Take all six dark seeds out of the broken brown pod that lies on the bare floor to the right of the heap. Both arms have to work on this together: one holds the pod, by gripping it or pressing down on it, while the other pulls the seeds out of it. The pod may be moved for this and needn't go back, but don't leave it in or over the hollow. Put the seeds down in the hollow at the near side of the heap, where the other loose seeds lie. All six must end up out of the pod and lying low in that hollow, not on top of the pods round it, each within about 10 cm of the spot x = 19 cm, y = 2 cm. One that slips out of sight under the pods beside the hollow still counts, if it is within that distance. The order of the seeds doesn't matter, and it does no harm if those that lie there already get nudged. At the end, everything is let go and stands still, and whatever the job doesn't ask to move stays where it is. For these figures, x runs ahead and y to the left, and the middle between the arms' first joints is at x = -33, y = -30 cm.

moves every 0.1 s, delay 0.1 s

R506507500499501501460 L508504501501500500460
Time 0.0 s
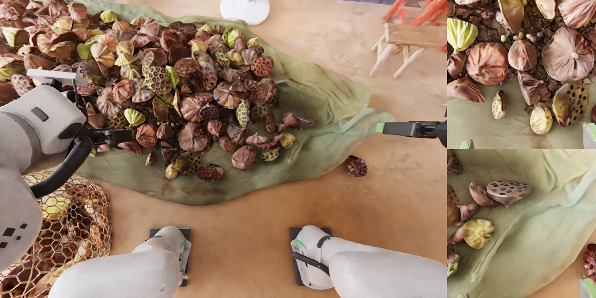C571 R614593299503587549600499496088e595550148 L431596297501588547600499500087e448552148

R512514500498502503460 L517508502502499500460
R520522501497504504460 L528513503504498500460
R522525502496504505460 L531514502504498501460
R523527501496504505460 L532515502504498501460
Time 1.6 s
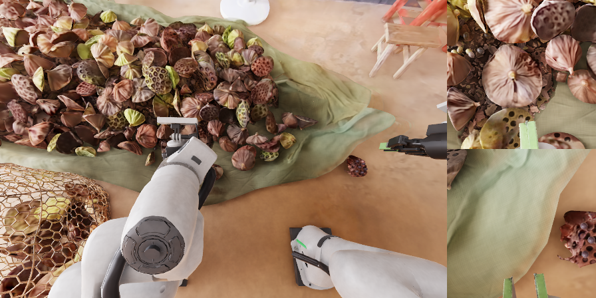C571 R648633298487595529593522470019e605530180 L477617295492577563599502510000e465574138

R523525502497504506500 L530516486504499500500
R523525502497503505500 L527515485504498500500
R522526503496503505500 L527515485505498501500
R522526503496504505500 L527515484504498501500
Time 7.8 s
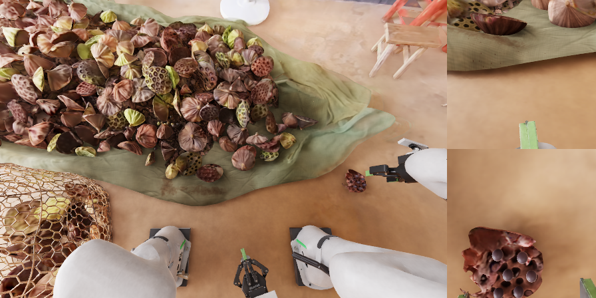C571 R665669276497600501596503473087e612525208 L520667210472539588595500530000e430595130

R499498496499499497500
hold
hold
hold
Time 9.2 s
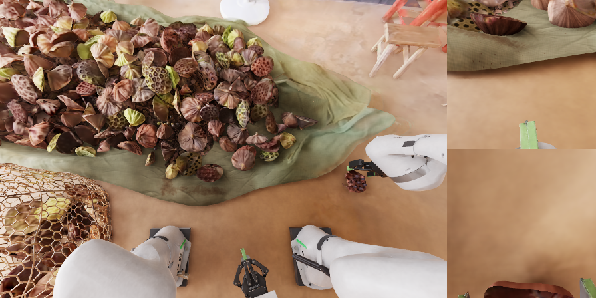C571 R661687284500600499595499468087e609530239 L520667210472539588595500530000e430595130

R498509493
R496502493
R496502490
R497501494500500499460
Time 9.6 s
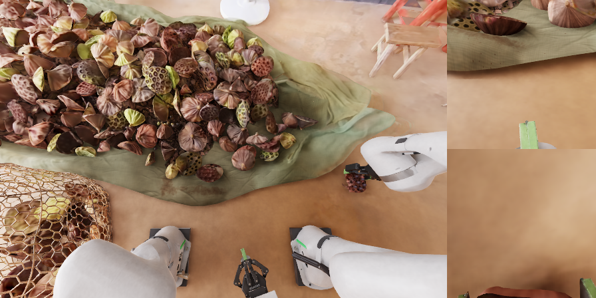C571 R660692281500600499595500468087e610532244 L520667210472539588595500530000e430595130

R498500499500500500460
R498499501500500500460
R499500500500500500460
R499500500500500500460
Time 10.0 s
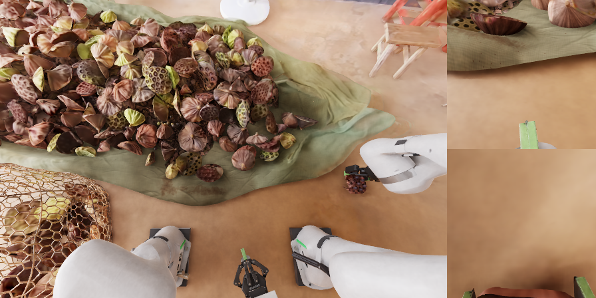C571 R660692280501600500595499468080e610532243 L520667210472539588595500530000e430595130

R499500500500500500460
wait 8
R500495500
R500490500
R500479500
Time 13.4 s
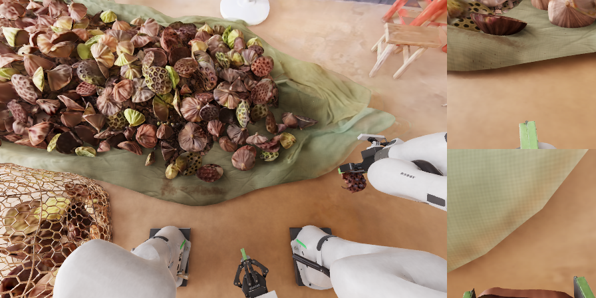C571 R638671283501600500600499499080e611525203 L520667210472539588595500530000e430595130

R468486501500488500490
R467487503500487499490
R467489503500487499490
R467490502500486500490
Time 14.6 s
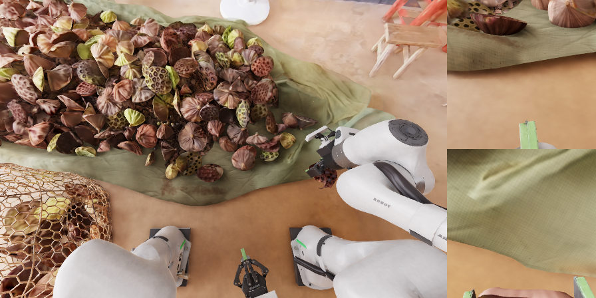C571 R595660286501600500581499558080e614528190 L520667210472539588595500530000e430595130

R466495496500487500490
R468497493500487500490
R467497493501487500490
R467497490500488500490
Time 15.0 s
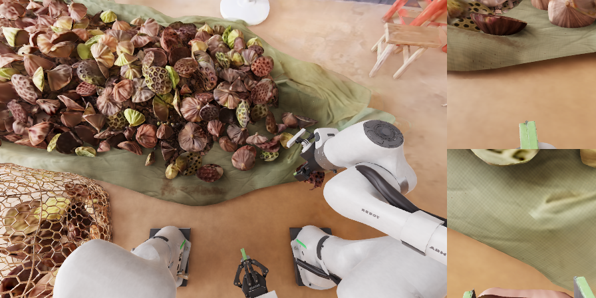C571 R581659284501600500568499574080e617528192 L520667210472539588595500530000e430595130

R467497489500488500490
R467498488500487500490
R468498488501487500490
R469499486501488500490
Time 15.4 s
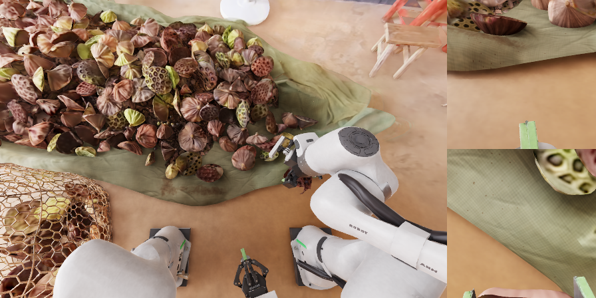C571 R567658279500600500552499585080e619528194 L520667210472539588595500530000e430595130

R469500485500488500490
R470501482500487500490
R470501482500486500490
R471501481501487500490
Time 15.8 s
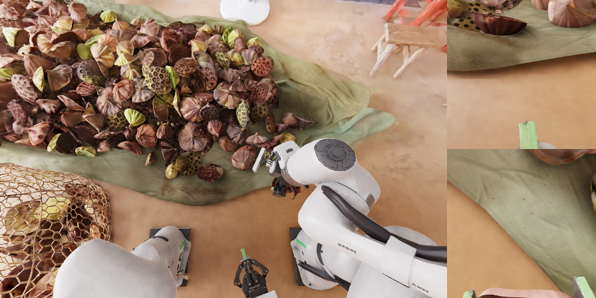C571 R554658272501600500534500594080e619527198 L520667210472539588595500530000e430595130

R472502480501487500490
R474502478501486500490
R475502476500486501490
R476504476500487501490
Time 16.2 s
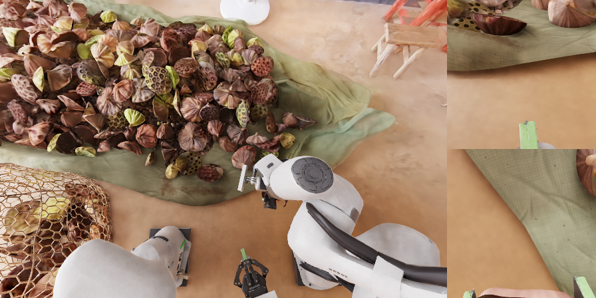C571 R542659263501600501513499599080e618527201 L520667210472539588595500530000e430595130

R476505476500487500490
R476507476501487500490
R475506477500487500490
R476508477500487500490
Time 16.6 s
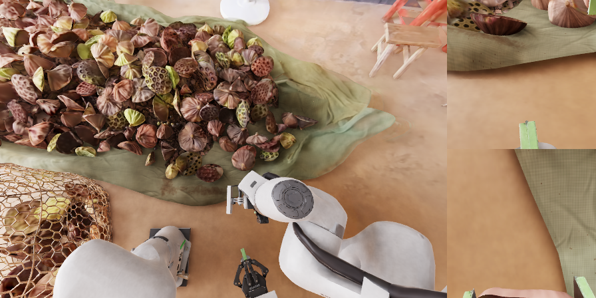C571 R532661252500600501493499600079e615526205 L520667210472539588595500530000e430595130

R475509478500487500490
R474511478501488501490
R475511478500488501490
R476512478500487500490
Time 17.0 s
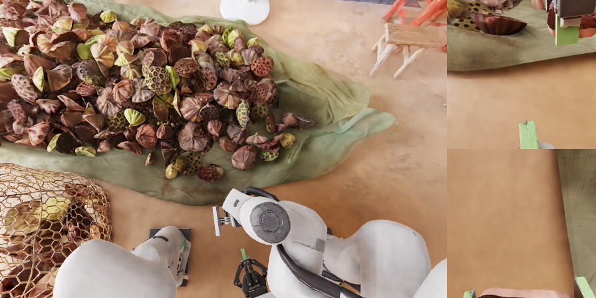C571 R522665242500600501474499596079e606524210 L520667210472539588595500530000e430595130

R476512478500487500490
R476513478500488501490
R476514478500488501490
R478518481500488500490
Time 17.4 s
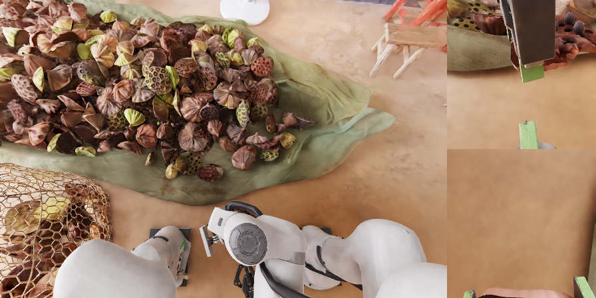C571 R513671233500600501455499589079e593524212 L520667210472539588595500530000e430595130

R478522483500487500490
R485526489500493501490
R491525494
R495520498
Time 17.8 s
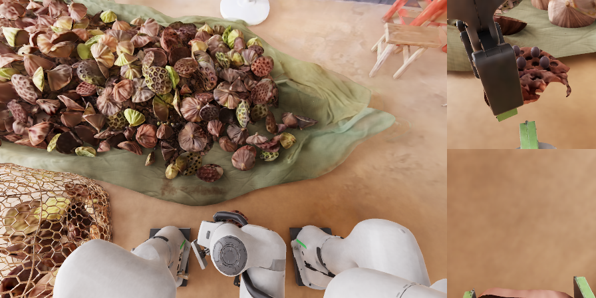C571 R506680226500600500444500583079e578526213 L520667210472539588595500530000e430595130

R495515499
R496513499
R498512499
R498509499
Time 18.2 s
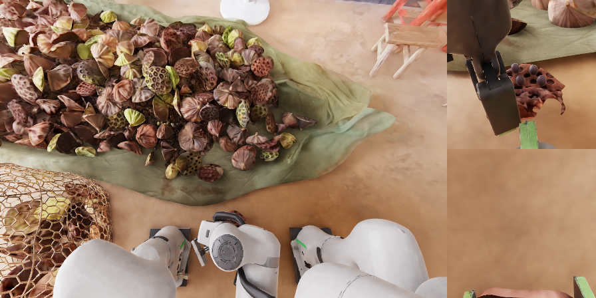C571 R504687226500600501444499583079e569529213 L520667210472539588595500530000e430595130

R498507499
R499505500
R499506500
R499506501
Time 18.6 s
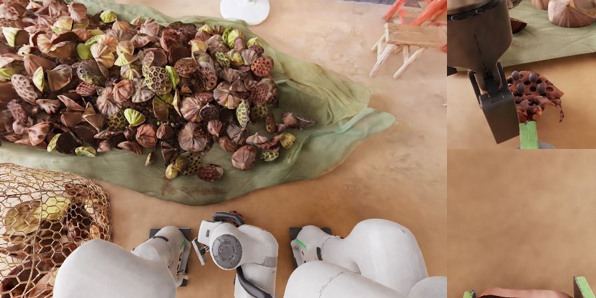C571 R504690226500600501444499583079e565530213 L520667210472539588595500530000e430595130

R499506500
R499503500
hold
hold
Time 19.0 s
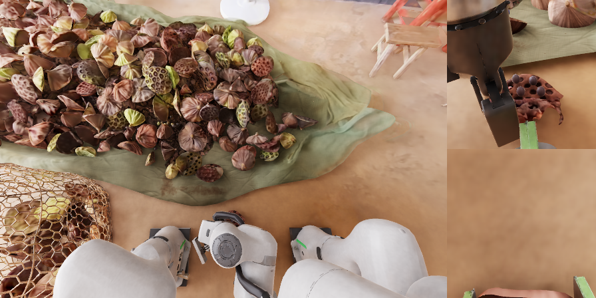C571 R504692226500600501444499583079e563531214 L520667210472539588595500530000e430595130

hold
R499501500500500500514
R500500500500500500508
R500500500500500500508
hold
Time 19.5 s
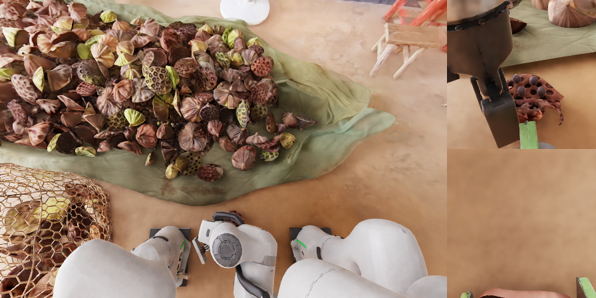C571 R504692226500600501444499583085e563531214 L520667210472539588595500530000e430595130

R495493497
R491486495
R495474496
R502467500
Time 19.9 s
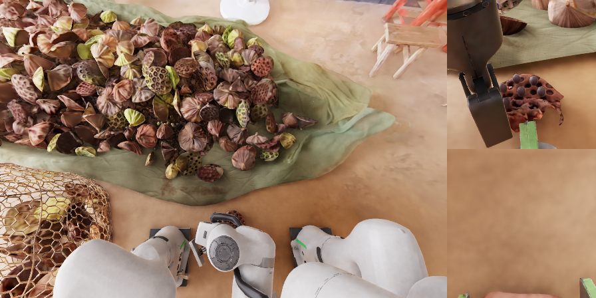C571 R501688225499600500444499583087e566530213 L520667210472539588595500530000e430595130

R506476503501507499500
R505489502500514498500
R503499501500517498500
R501497501500519499500
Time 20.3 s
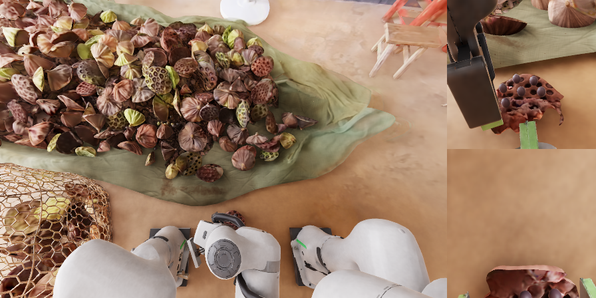C571 R503680225500600500456500590087e575527213 L520667210472539588595500530000e430595130

R502496501500519499500
R503496501500518499500
R503496501500518499500
R503496501500518498500
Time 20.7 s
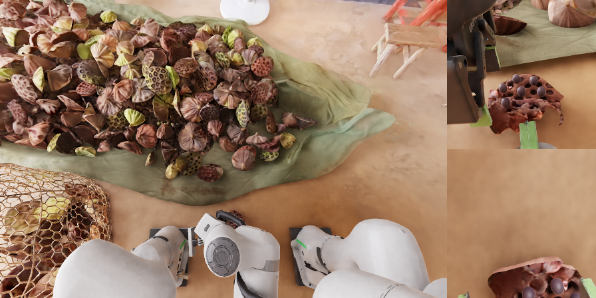C571 R503679226501600500483500598087e576526213 L520667210472539588595500530000e430595130

R503496501500518498500
R502496502500519499500
R502496501500519499460
R503496500500518499460
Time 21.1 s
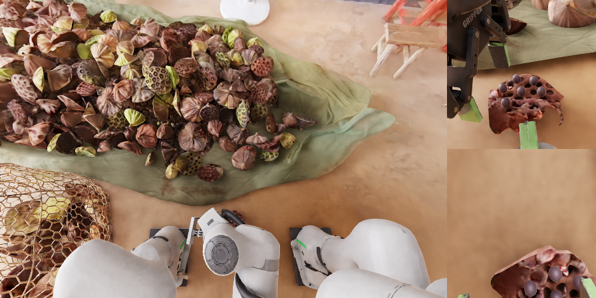C571 R503678226503600499511500599086e577526213 L520667210472539588595500530000e430595130

R503497500500518499460
R503496501500519499460
R503496501500519498460
R503496501500518498462
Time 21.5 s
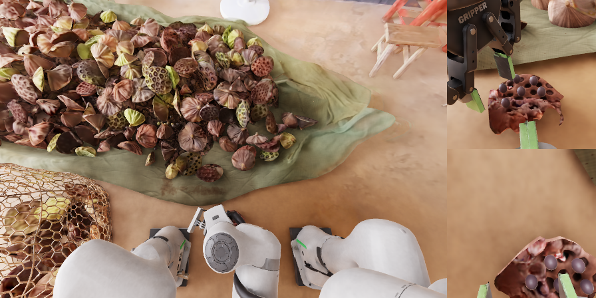C571 R504677227504600498538500593053e578526213 L520667210472539588595500530000e430595130

R502497500499518499471
R502497501499518499480
R503496501500518499489
R503496500500519499500
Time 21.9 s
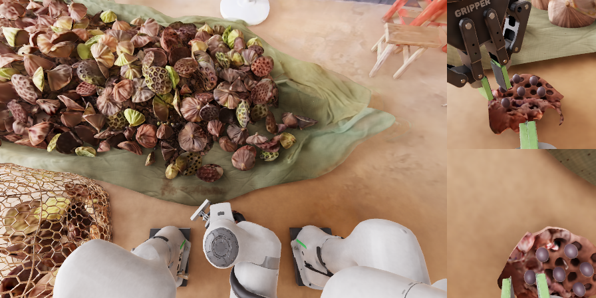C571 R505677228505600496562500579021e579526213 L520667210472539588595500530000e430595130

R503496500500515499500
R503497500500512499500
R502498500500507499500
R501499499
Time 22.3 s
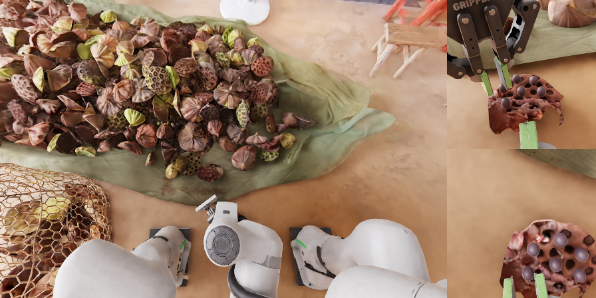C571 R505676228505600496576499564019e580525213 L520667210472539588595500530000e430595130

hold
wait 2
L498504508
L496507515
L494512526
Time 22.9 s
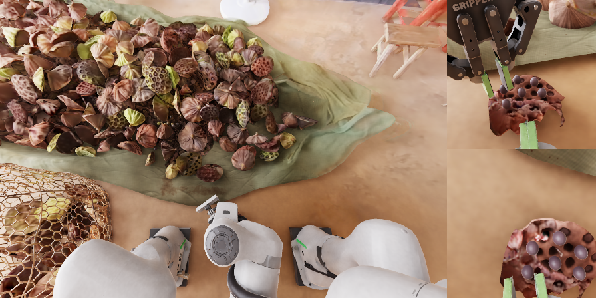C571 R505676228505600495577499564019e580525213 L519668211472539588595500531000e430596130

L494514529
L494515531
L494515530
L494518527
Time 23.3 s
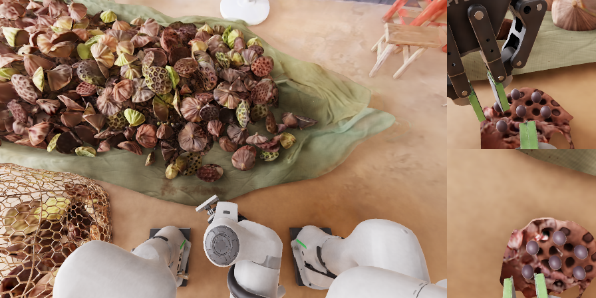C571 R506675228505600495577499564019e581525213 L516673223472539588595500531000e432598130

L494520525
L497517515
L500512507
R502507499500499500500 L501509499e506497500
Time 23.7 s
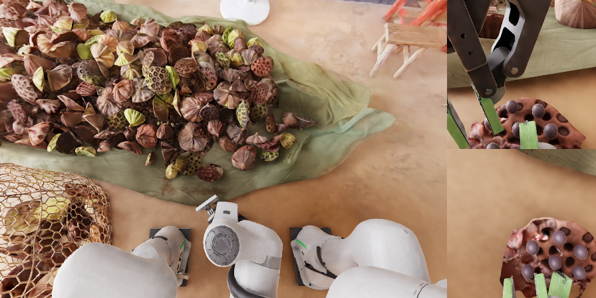C571 R506675228505600495577499564019e580525213 L514680231472539588595500531000e435601129

R504514499500498500500 L500509500e506497500
R503518499 L500511501
R501517500 L500512500
R500513500 L500512500
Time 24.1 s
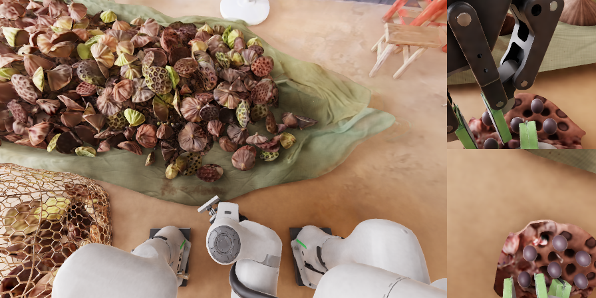C571 R507680228506600496576499565019e576526213 L514681231472538588595500530000e436600129

R501512500 L500512500
R502509500500499500480 L500512500
R502505500500499500480 L500512500
R501502500500500500482 L500512500e507497500
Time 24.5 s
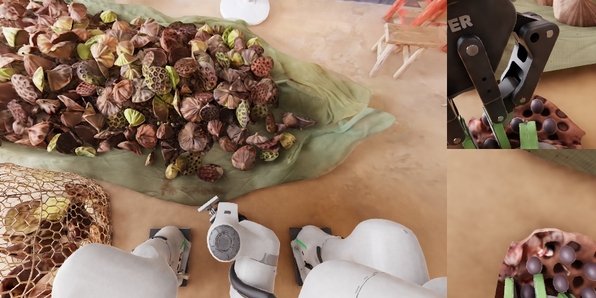C571 R507684228505600496576499565014e573527214 L514681231472538588595500530000e437600129

R500502499500500500489 L500512500e507497500
R500502499500500500489 L500512500
R500502499500500500489 L500512500
R500499499 L500512500
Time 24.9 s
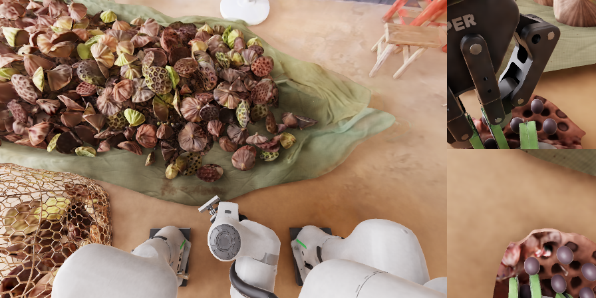C571 R507684228505600496576499565011e573527214 L514681231472538588595500530000e437599129

R500496499 L500512500
R500491499 L500512500
R500488499 L500512500
R500486499 L500512500
R500488499 L499512500
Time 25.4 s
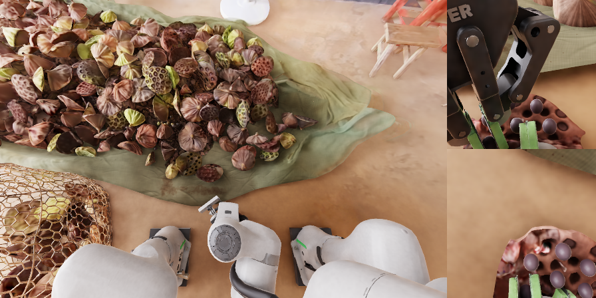C571 R507681228505600496576499565011e575527214 L515681231472538588595500530000e437599129

R502493501 L499512499
R501493502 L499512499
R500490502 L499512499
R500491503 L499512499
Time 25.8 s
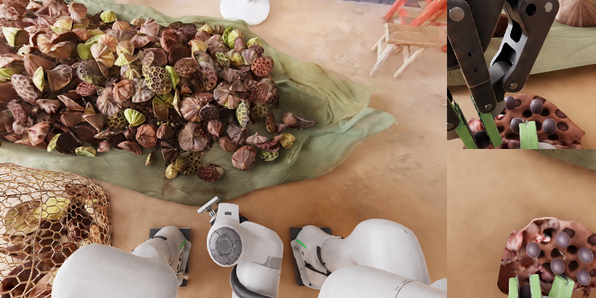C571 R507678227505600495576499565011e578526213 L515681231472538588595500530000e437599129

R501496503 L499512499
R501498503 L499512499
R501499502 L499512499
R500499502 L499512499
R500499502 L499512499
R500498502 L499512499
R500498502 L499512499
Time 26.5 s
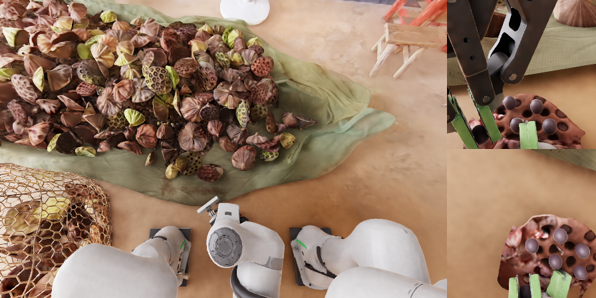C571 R507677227505600495576499565011e580525213 L515681231472538588595500530000e437599129

L499512499
L499512499
L499512499
L499512499
L499512499
L499512499
R496494506501502501490 L499512499
R493487511502505503490 L499512499
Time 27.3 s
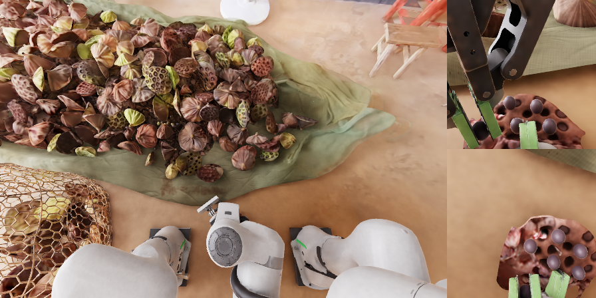C571 R507676228505600496576499565011e581525213 L515681231472538588595500530000e437599129

R488480519504508504490 L499512499
R487479522505509504490 L499512499
R486481522505508504490 L499512499
R486485523505509504490 L499509499
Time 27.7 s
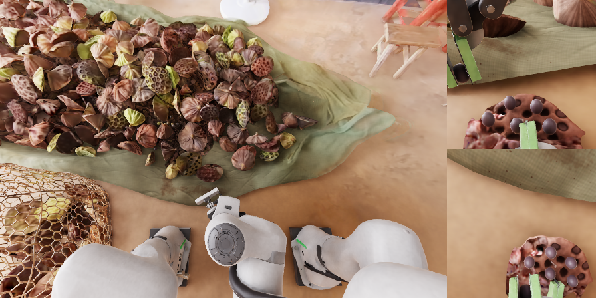C571 R501669236499600501583500556011e586524213 L515681231472538588595500530000e437599129

R485488525505510505490 L499506499
R483492529506509505490 L499503499
R482496529505509505490 L499499499
R482499529505509504490 L499495499
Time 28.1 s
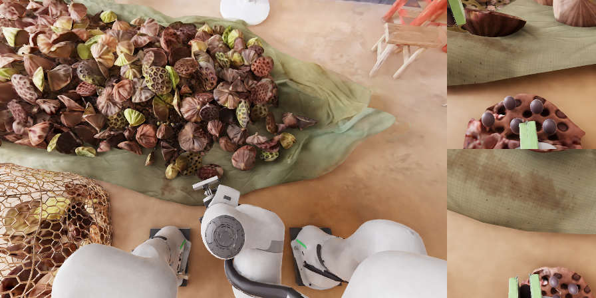C571 R495663247493599509590503543011e586524214 L515681231472538588595500530000e437599129

R482499529505509504490 L499491499
R482499529505509505490 L490492496
R482499529505508505490 L482495492
R482500529505508505490 L480498490
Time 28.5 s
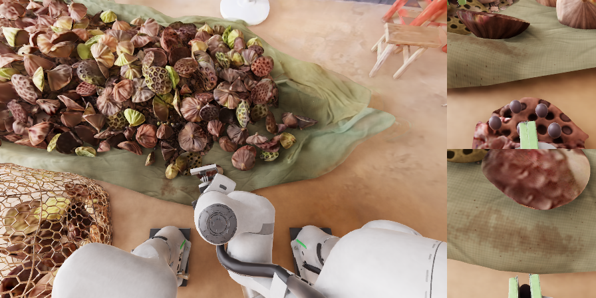C571 R488662260488598518595506531011e580526217 L512679230472540587595500531000e435597130

R481499530505509504490 L483499492
R482499529505509504490 L491501498
R482499529505509505490 L497501501
R482499529505509505490
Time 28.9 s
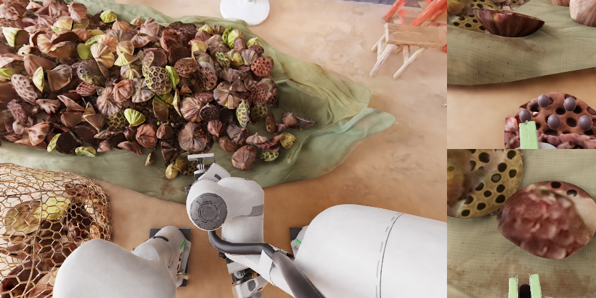C571 R481661272485595526598510518011e574528221 L507678227472539588595500530000e428594131

R482500529505508505490
R480499530505508505490
R481499529505509505490
R482499529505509504490
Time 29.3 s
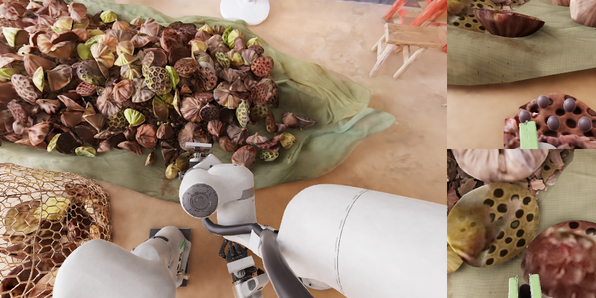C571 R475660285483592535599516506011e568531224 L507678228472539588595500530000e428594131

R481499528505509504490
R481499528505509505490
R481499529505508505490
R482499529505508505490
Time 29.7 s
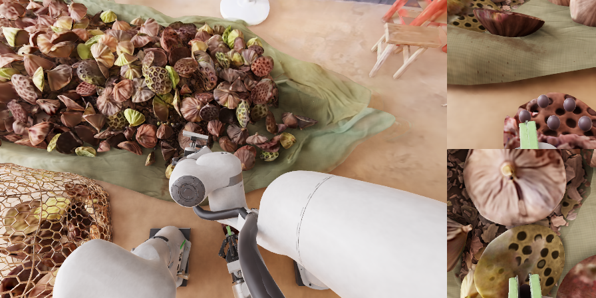C571 R468659298483588544597522494011e560535227 L507678228472539588595500530000e428594131

R481499529505509504490
R481499528505509504490
R481499528505509504490
R482499529505508505490
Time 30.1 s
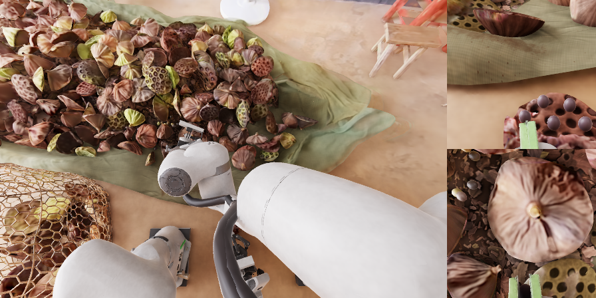C571 R461658310484583553594529482011e553540228 L507678228472539588595500530000e428594131

R482499529505508505490
R481499528505509505490
R482499526505508504490e484517508
R487501516503505502490e490511507
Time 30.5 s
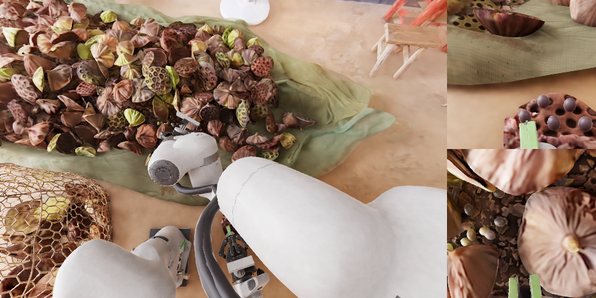C571 R454657323486578561589537473011e545546230 L507678228472539588595500530000e428594131

R491501514502504502490
R491500513502504503490
R489501513502504502490
R491502510502503502490
